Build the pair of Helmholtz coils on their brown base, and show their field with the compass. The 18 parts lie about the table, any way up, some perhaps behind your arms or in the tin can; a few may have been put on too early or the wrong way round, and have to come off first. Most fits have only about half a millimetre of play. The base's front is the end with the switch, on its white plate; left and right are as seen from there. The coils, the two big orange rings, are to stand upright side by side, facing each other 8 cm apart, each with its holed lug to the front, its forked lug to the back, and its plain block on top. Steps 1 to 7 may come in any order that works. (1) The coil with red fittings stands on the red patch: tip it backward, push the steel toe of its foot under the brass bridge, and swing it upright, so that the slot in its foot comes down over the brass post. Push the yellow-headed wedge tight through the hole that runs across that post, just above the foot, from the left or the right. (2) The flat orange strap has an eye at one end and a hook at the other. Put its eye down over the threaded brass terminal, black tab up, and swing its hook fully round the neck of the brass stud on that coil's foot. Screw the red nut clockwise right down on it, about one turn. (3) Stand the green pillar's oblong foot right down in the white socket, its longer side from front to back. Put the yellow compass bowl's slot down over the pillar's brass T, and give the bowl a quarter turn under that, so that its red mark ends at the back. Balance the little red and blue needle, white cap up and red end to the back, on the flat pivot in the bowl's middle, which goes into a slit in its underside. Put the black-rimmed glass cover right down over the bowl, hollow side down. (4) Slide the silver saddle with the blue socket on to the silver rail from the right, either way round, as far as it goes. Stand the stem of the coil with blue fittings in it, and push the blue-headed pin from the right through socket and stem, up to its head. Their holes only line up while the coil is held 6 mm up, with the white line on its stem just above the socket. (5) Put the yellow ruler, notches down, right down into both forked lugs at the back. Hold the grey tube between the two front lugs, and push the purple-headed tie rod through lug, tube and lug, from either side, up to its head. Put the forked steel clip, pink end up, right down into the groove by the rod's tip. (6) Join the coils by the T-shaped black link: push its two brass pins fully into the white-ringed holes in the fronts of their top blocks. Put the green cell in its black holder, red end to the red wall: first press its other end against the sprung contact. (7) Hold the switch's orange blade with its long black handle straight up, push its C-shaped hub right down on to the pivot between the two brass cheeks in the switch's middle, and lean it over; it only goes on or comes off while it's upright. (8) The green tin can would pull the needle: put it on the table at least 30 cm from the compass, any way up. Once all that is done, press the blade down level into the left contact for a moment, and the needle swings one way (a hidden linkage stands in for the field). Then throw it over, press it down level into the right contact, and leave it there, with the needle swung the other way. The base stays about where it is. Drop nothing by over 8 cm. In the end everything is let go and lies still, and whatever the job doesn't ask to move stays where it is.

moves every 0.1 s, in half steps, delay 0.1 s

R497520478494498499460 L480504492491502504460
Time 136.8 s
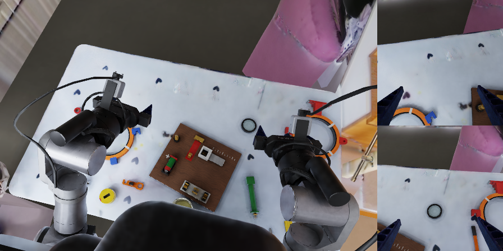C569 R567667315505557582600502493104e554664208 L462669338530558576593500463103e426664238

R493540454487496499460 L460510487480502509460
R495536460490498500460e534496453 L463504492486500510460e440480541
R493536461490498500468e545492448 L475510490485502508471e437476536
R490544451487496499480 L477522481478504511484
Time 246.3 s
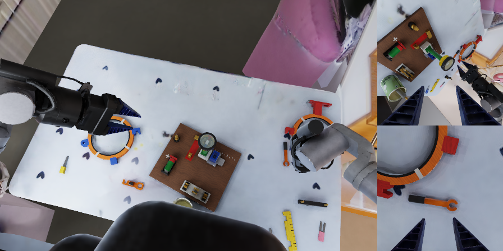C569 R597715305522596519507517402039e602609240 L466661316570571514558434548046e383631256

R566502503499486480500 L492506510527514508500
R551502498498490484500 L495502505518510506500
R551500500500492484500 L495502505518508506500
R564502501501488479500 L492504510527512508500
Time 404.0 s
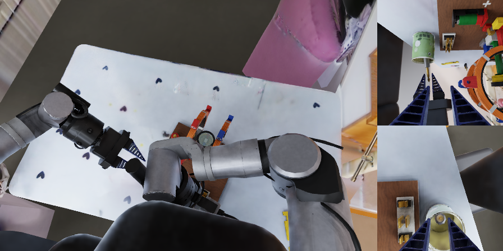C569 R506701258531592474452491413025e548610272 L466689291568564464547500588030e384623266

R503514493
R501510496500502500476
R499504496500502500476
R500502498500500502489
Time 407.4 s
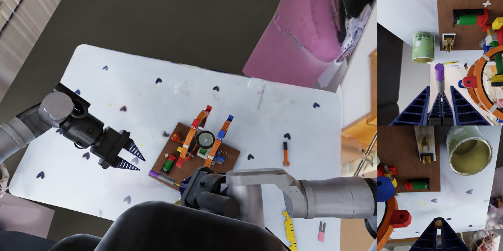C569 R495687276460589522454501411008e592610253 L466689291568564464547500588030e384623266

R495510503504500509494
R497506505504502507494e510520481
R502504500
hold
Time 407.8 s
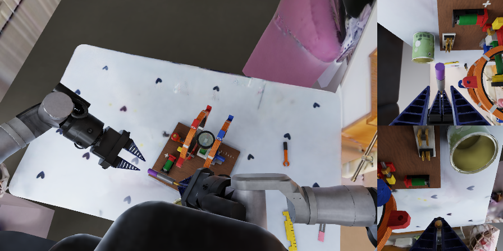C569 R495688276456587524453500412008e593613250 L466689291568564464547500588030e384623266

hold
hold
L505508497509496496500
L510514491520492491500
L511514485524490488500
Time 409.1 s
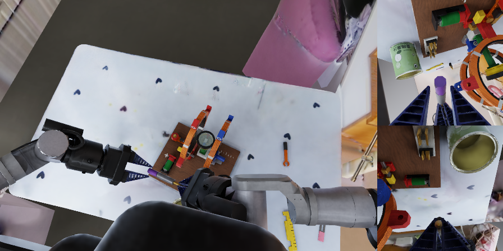C569 R495688276456587524453500412008e594613249 L473695287579560491534469588030e377625251

L510506500
L508506500
L508508500
L506506501
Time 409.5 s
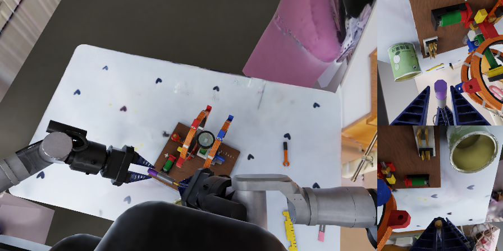C569 R495688276456587524453500412008e594613249 L474697287579560490535468588030e378627251

L504502501500498500470
L500500502500498500470
L501498498500500500483
L500498498500500500485
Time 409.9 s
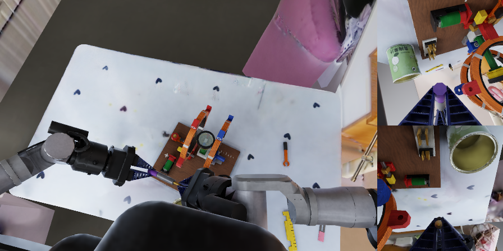C569 R495688276456587524453500412008e594613249 L475697287579560491534468588016e378627251

L500498498500500500485
L501500498500500498485
hold
hold
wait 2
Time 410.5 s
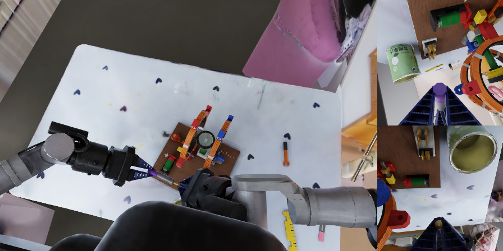C569 R495688276456587524453500412008e594613249 L475697287580560491534468588016e379627251

R499500502500500500524
R499500502500500500524
R500500500500500500518
hold
hold
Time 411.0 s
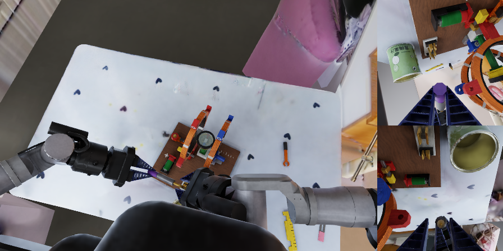C569 R494688277456586524453500412030e593613250 L475697287580560491534468588016e378626252

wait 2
R491510504496498493500 L498494500495502514490
R482520510493498487500 L496490501492504527490
R475518516492500485500 L497486503493506530490
R477516516492500483500 L498488499493506530490
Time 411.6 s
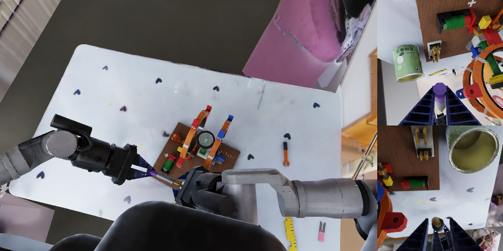C569 R491691278462590520453499412030e587613255 L474696287570571486539479590016e379622257

R484508512498500490500 L500492498496506517490
R487504513498500490500 L500492500497506515490
R486508510495500489500 L496496499494502520490
R482504512496498491500 L499492504496504519490
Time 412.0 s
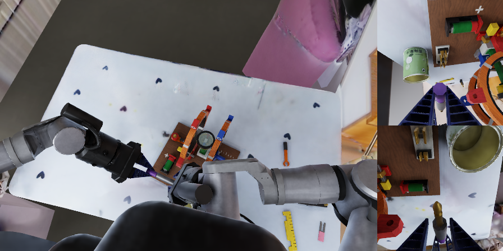C569 R488692280469594516453500412030e579613261 L474695287558579482543489589016e381618264

R492502508496500493500 L500496502496504511490
R492500508499500494500 L500496502498502509490
R491500506499500494500 L496498501496500511490
R490500509499500494500 L500496502498502511490
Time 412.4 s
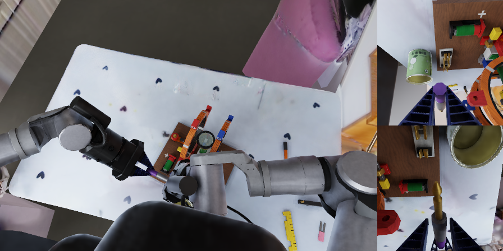C569 R486693281473595514454500411030e573612265 L473694287551583478546495589016e383617269

R490500509497500495500 L500496502498502511490
R491500506496500493500 L500496502496502511490
R494500508499500494500 L500498502498502509490
R495500505500500498470
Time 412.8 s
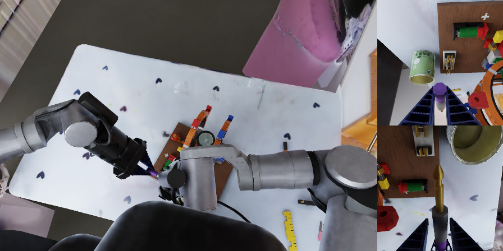C569 R484693282477597512454500411030e569611267 L474693286545586476547500588016e385617271

R500500502500500498470
R500500500500500500483
R500500502500500500485e500508498
R500500502500500500485
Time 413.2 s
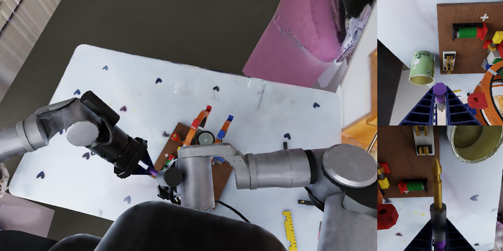C569 R484693282477597512454500411017e568612267 L474693287545586476547500588016e386617272

R500500500500500500485
hold
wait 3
R504500499 L494500501
R507500496 L489500505
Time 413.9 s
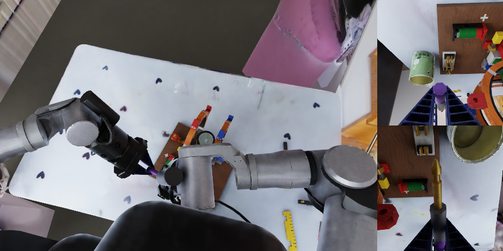C569 R484693282477597512454500411017e569612267 L474693287545586476547500588016e386617272

R511500495 L487500507
R509500496 L491500504
R509500496500500498490 L491500504
R509500496 L489500507
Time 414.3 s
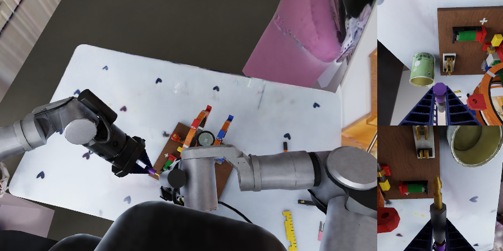C569 R486693281478597512454500411017e570612266 L472693288544586476547500588016e385616272

R511500495 L487500507
R509500496 L491500504
R509502496 L491500504
R511502495500500498490 L491498506
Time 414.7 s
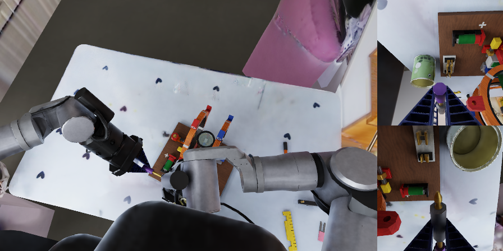C569 R487693280478597512454500411017e572612266 L470693289544586476547500588016e385616271

R513500495 L489498507
R509500496499500496490 L493498506
R509502496 L493498506
R509500496 L491498506500500502490
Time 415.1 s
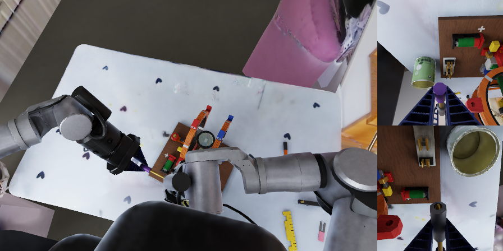C569 R489693279480597511454501411017e573611265 L468693290544587476547500588016e384615271

R513500495 L491498506
R510500498 L493498506
R509502496 L493498506
R509502494 L491498506
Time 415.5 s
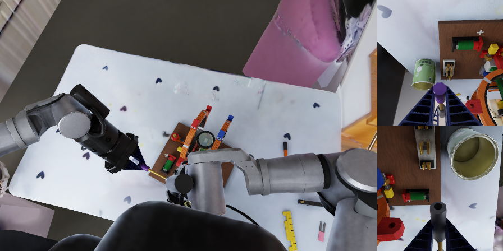C569 R491693278480597512454501411017e574611265 L466693291543587476547501588016e384615271

R511502493 L489498507
R509502496 L493498506
R509502496 L495496505
R511502493 L493496506
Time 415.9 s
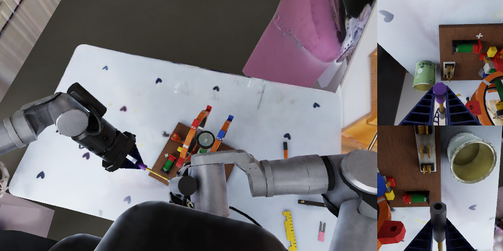C569 R492693278480597512454501411017e576611264 L464693292543587476547501588016e383614270

R513502493 L491498506
R509502494 L495498505502500500490
R509502496 L495496505502500501490
R509502496 L493496506
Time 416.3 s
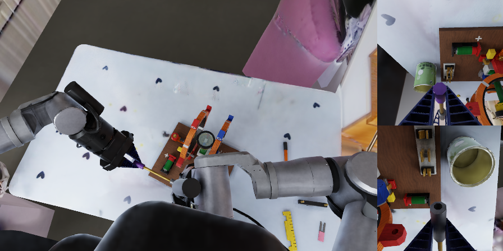C569 R494693277480597511454501411017e577610263 L463693292542588477547501588016e383613270

R511502493 L491498506
R509500494 L493498506
R505500497 L493498506
L493496506
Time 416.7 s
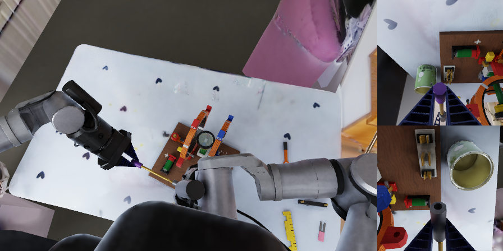C569 R496693276480597512454501411017e579610263 L460694293542588477547501588016e383613270

L492496508502502500490
L496496507502502501490
L497496507
L496498507502502501490
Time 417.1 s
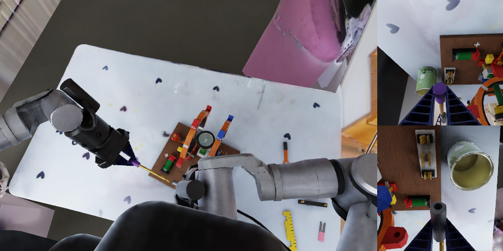C569 R496693276480597512454501411017e579610263 L459694294540589477548501588016e382612270

L491498506503502503490
L494498508
R503500503501500498490 L496496507502502501490
R504500507503500497490 L496498507
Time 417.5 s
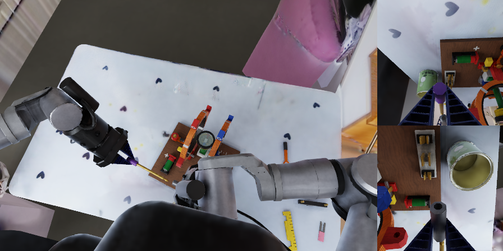C569 R496693276480597511454501411017e578610263 L457694295538590478549501587016e382612270

R502500510507498496490 L494498510502502501490
R502500508505498497490 L496498507503502503490
R501498504506498499490 L498498511
R504498507508500498490 L500498510502502501490
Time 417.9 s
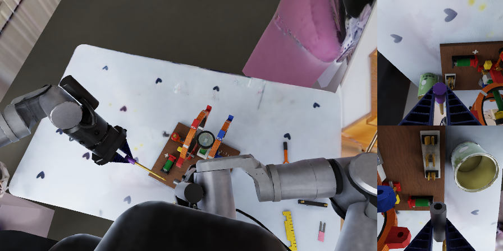C569 R497693277482597515454505411017e578610263 L455694297535591479550501586016e383611271

R504500507507498496490 L499498513
R503500505 L502498508502500501490
R501498506506498499490 L504498509502500501490
R504498509507500496490 L507498511502502501490
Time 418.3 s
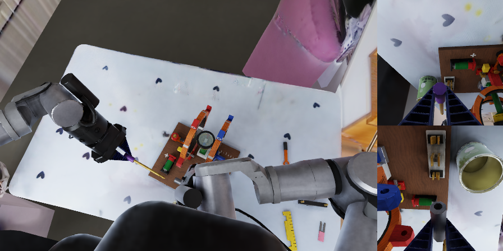C569 R497693279483597519455510411017e578610263 L455694298533592479551501586016e384612272

R504500507505500497490 L505500513502502501490
R499498506e498508499 L504500509502502501490
R502498508506498499490 L506498509502502501490
R502500508508498498490 L509498510502502501490
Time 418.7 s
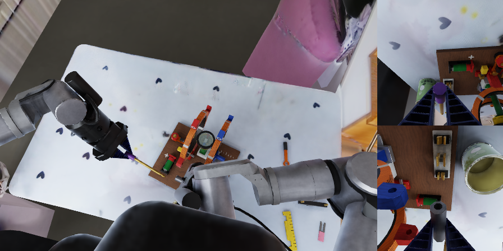C569 R498693280485596523455514412017e577611263 L455695300531593480552501585016e385612273

R501502506507498496490 L509498512502502501490
L509498510502500501490
R501500504503500497490 L509498510502500501490
R504498507508500498490 L509498510500502502490
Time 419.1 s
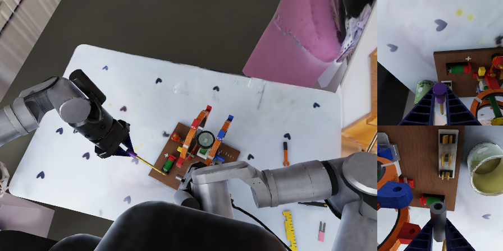C569 R499693281487596526456518412017e577611263 L456695302529594481553501585016e387613275

R502498508508498498490 L509498512500502502490
R503500503 L509498510503502503490
R504500507505498497490 L508498508
R504498509507498496490 L511498510502502501490
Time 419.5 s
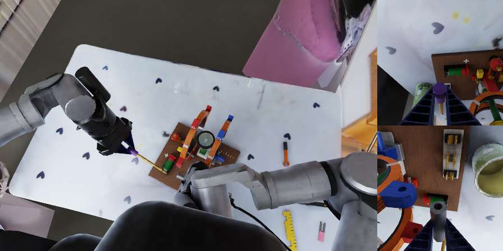C569 R500693282488595530457522413017e576612264 L457695304526595482554501584016e389614277

R502498508507500496490 L509500512
R499498506506500499490 L508498508502502501490
L506498509
L511498510502502501490
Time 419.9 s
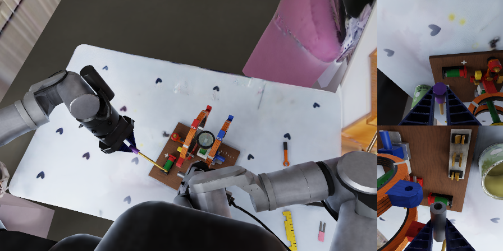C569 R500693283489594533457526413017e575612264 L457695306524596483555502584016e390614278

L509500512
L508498508502500501490
L506498509502502501490
L511498510502502501490
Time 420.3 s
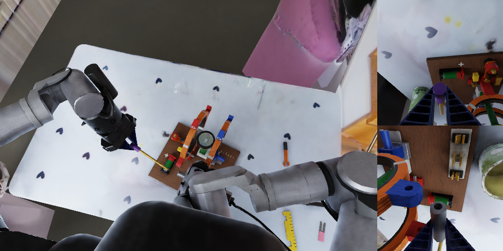C569 R500693283489594533457526413017e575612264 L458696307522596484555502583016e392615280

L511500512502502501490
L508498508502502501490
L506498509502502501490
L509500510
